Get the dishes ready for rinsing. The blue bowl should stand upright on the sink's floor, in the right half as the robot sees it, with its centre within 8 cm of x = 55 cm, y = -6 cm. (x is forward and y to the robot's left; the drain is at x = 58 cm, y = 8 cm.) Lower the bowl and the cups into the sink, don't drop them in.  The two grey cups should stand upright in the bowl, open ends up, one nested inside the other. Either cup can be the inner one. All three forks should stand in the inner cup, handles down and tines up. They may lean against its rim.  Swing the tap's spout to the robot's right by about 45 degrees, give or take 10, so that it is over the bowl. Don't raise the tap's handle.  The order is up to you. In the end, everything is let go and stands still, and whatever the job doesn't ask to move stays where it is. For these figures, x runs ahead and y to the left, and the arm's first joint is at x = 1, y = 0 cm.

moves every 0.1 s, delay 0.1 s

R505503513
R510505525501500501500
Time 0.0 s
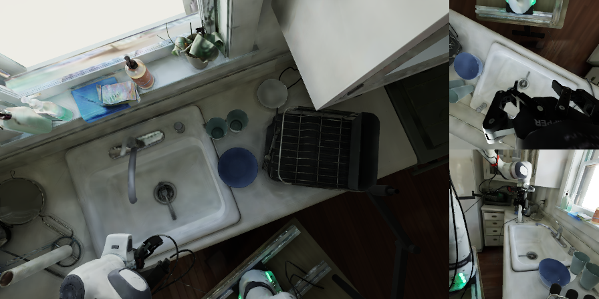C584 R441727193521598496434511425088e527634135

R519510548502499502500
R525514566503498502500
R531517579503498503500
R533519585503498503500
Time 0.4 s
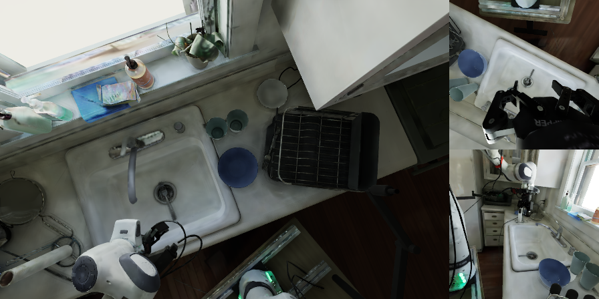C584 R446729206519598498434512426088e526634137

R533520587503498503500
R532519588503497502500
R530518589503497502500
R528516590504497502500
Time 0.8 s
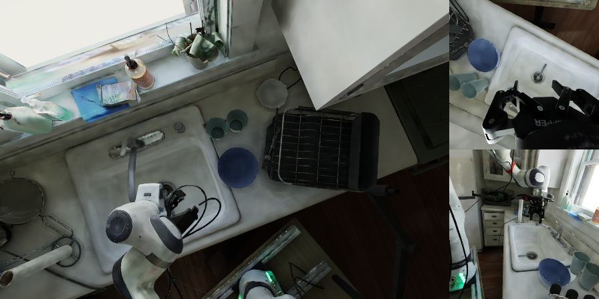C584 R457735231516599501434511426088e524634145

R528516592504497502500
R528517593504497502500
R529517593503497502500
R529518594503497502500
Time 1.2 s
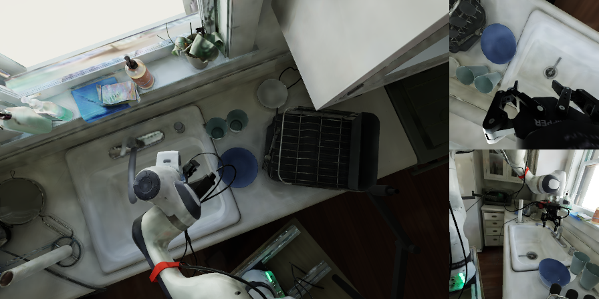C584 R468741256513599504434512426088e521637156

R530519590503497502480
R531521586503497502480
R529521574503498502460
R527520563502498503469
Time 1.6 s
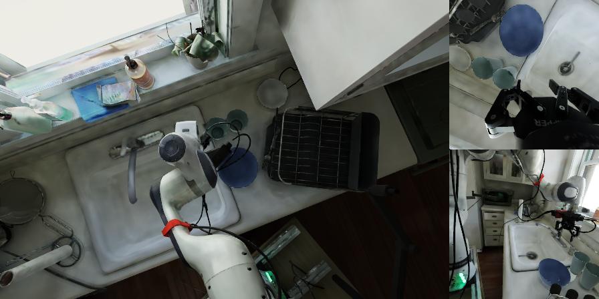C584 R479746280512599508435514425071e518642170

R519515548502498503470
R513510537501498503480
R505504525501499502489
R499501516
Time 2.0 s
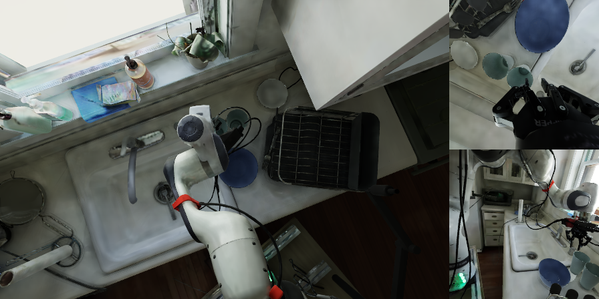C584 R487752292510599509435514425038e517647179

R497499511
R497498508
R497498507
R497499506
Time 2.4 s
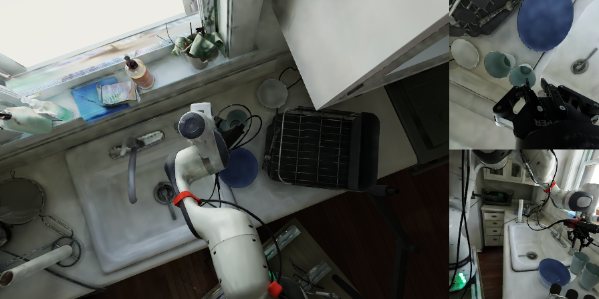C584 R487752294510599510435514425037e517648180

R498500505
R499500504
R500500503
hold
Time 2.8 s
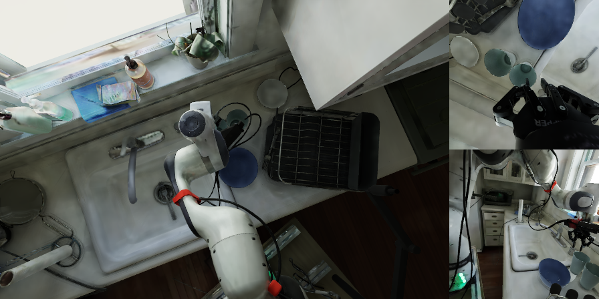C584 R487752296509599510436513425037e516648181

hold
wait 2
R500507498
R499514498
R499523498
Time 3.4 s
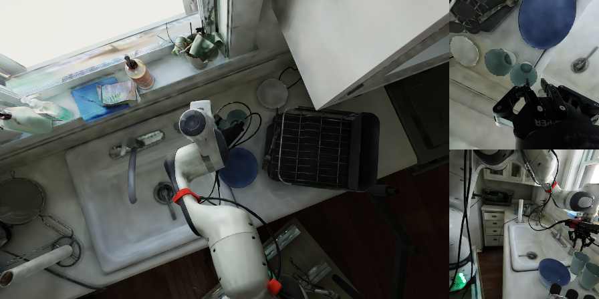C584 R487752296509599510436513425037e516649182

R499528497
R499528496
R500525495
R500516495
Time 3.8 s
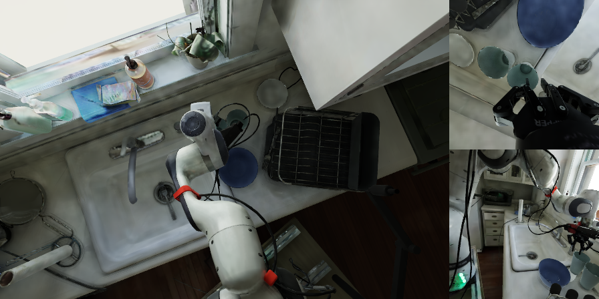C584 R486760297509599510436513424037e515651184

R500509495
R501503495501500500463
R501500495501501500463
R501500494501501500466
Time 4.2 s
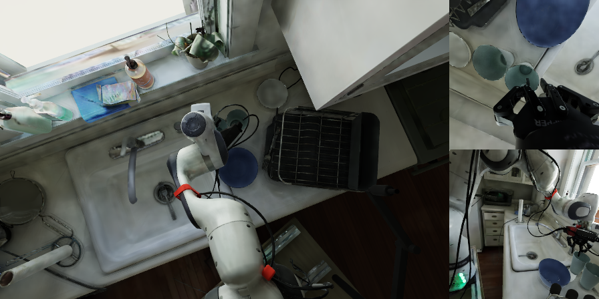C584 R486763297509599510436513424030e515652185

R501500494500501500475
R501500494500501500485
R501498494500501500493
R501498495
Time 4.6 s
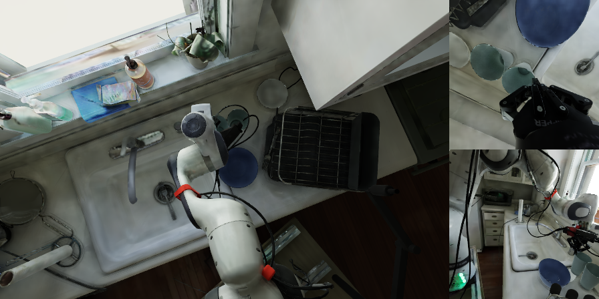C584 R486763297509599510436513424003e515652185

R501498496
R500498498
R500498499
hold
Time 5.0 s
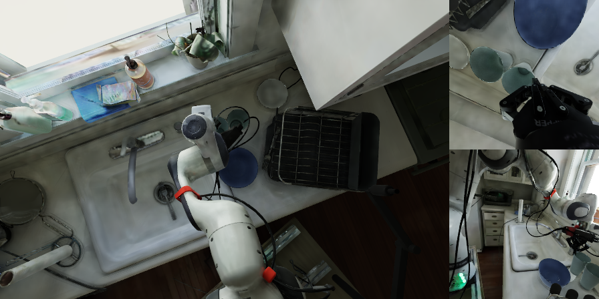C584 R486763295509599509436513424003e515651184

hold
hold
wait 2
R500487501
R500474501
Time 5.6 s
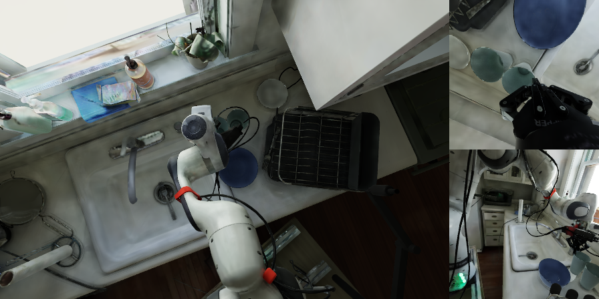C584 R486762295508599510436513425003e515650184

R500451501
R501433500
R501418499
R500411499
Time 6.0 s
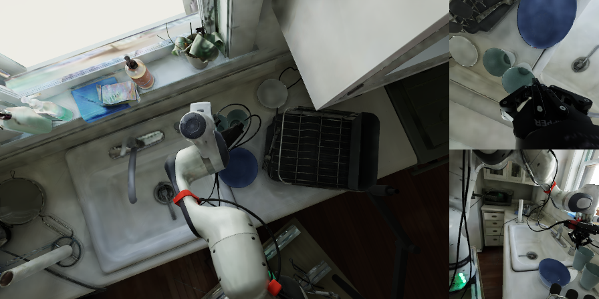C584 R486750296508599511435514425003e517648180

R507417502
R513426506498498499497
R532449515498497499497
R549468523497497500497
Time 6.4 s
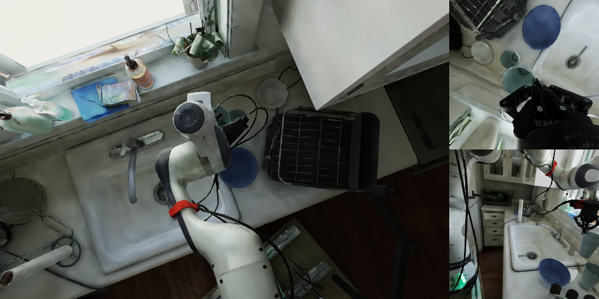C584 R488724296509599512434515426003e520644174

R555496525497498500497
R552516525497498500497
R532534519497498501497
R514545516498497501497
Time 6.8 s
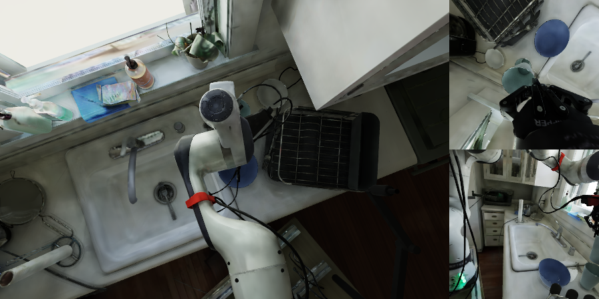C584 R505720300510599511434515426003e522644175

R501543512498497501497
R497537508499497501497
R497523506499497502497
R497511505500497502497
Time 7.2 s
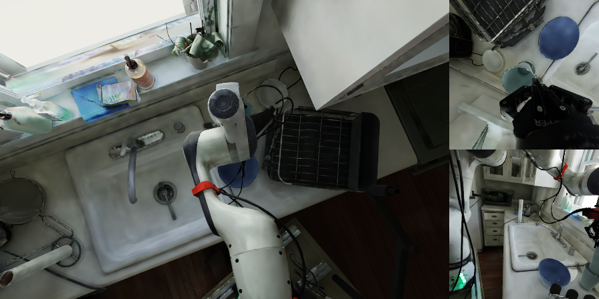C584 R508732303510599510434514426003e522646179

R498504504500497502497
R498502504500498502497
R498502503499498502497
R498502503499498502497
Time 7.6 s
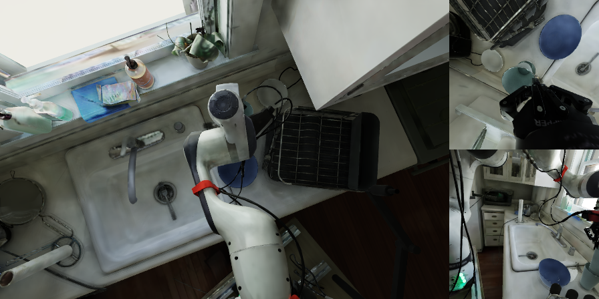C584 R508733303510599510435515426003e522646179

R499502503
R500502503
R500502503
R499502503
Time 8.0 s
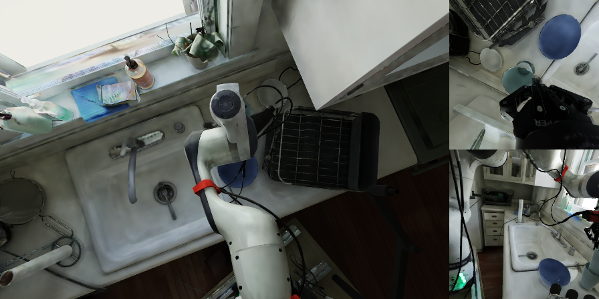C584 R508734303509599510436513425003e522646180

R498501503
R498500503
R498499503
R499499502
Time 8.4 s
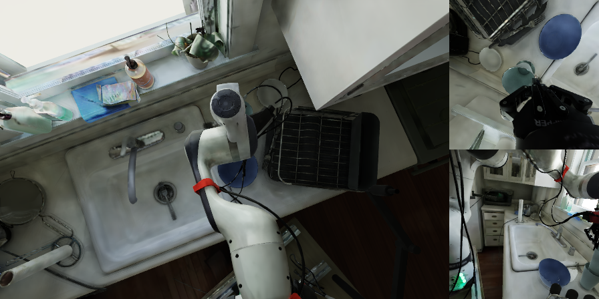C584 R507734303508599510436513424003e522647180

hold
hold
hold
hold
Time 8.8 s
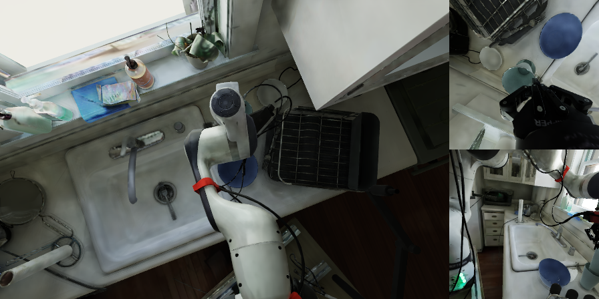C584 R507734304508599510436513424003e522647181

R500508500
R500516501
R500529502
R500540504
R500545502
R500545500
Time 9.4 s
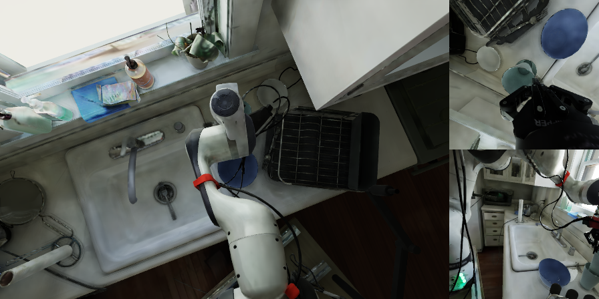C584 R507741305509599509436513424003e522649183

R500540498
R500534496
R500527496
R500522495
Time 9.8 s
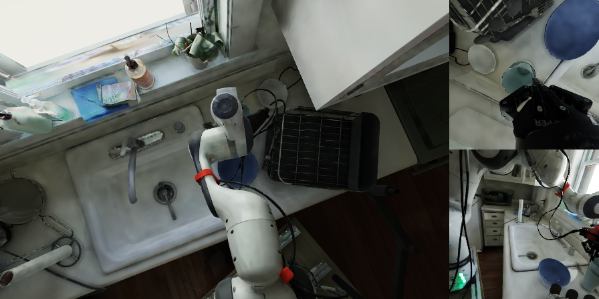C584 R507754306509599509436512424003e521652187

R500514495
R500508495
R500503495501501500523
R499501495501501500523
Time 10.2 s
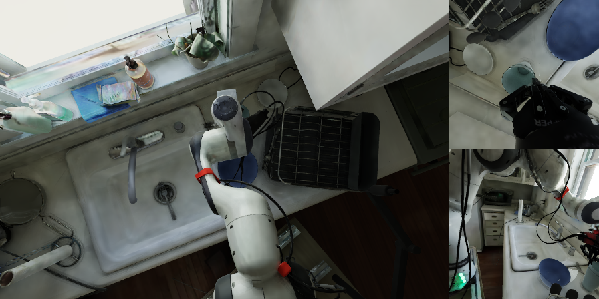C584 R507758306509599509437513424004e520653189

R500500494501501500522
R500499494501501500513
R501484494500501500500
R500470495499502500500
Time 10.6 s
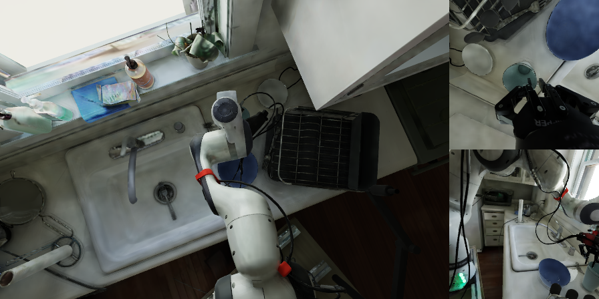C584 R507759306508599510436513424027e520653188

R496458486497504500500
R491452475495505501500
R481461455494506501500
R472473438494506501500
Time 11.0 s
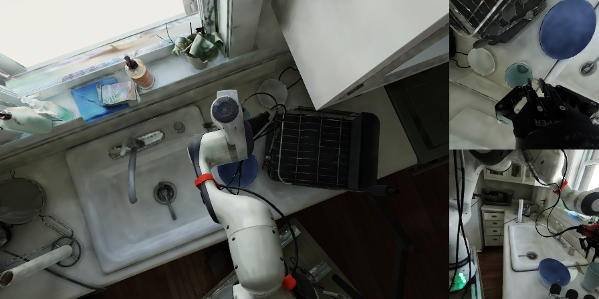C584 R506748303508599509433512427027e521649183

R466488422494506501500
R464497411494507501500
R466500406494507501500
R468499405494507501500
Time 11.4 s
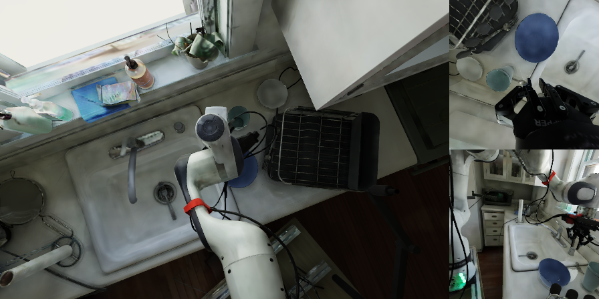C584 R494744283506600503428507431027e522642171

R468499407495507501500
R468499410495507502500
R464508419495507502500
R460518429496508502500
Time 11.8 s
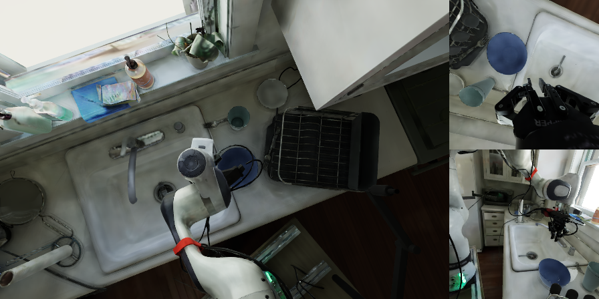C584 R483746257505600497423502436027e524636156

R453534446496508502500
R448547459496508502500
R443556469496507502500
R440562475495507502500
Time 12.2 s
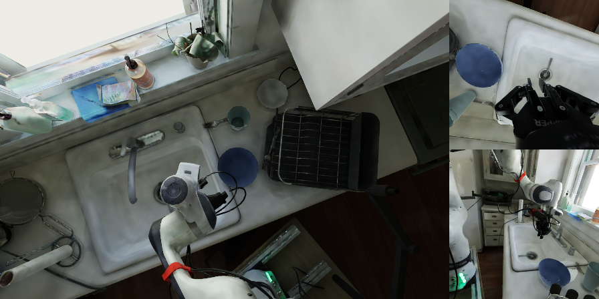C584 R469755238503600493419498442027e523635152

R439566480495507502500
R439569482494508501500
R445574489494508501500
R449578496494508501500
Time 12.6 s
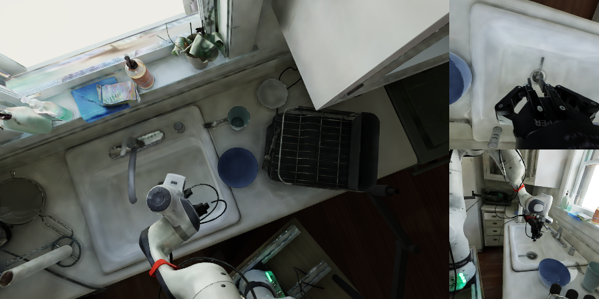C584 R453774229500599489415494448027e514640161

R455584504494507502500
R459589509494507502500
R462590511494507502500
R462590512494507501500
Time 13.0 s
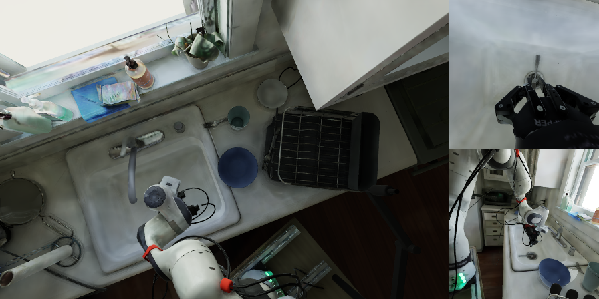C584 R442797226497599485412490454027e503650175

R464581511495506501500
R466572511496506501500
R472556510497504501500
R477543510497503501500
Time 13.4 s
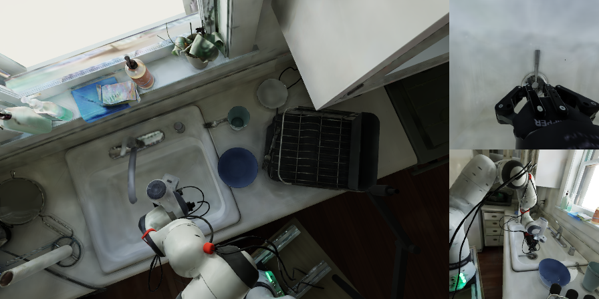C584 R435819227495598481409487460027e494664188

R482527509
R486516509
R489509508
R491507506
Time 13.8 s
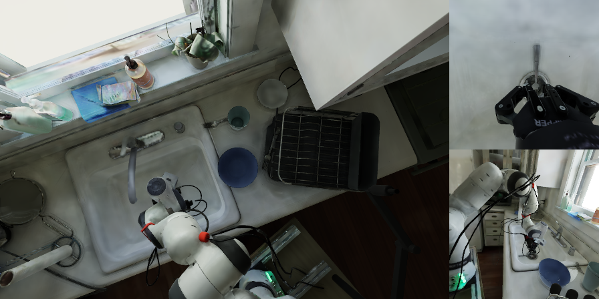C584 R432826228494598479409486462027e491672192

R493506505
R494507504
R495506503
R497505501
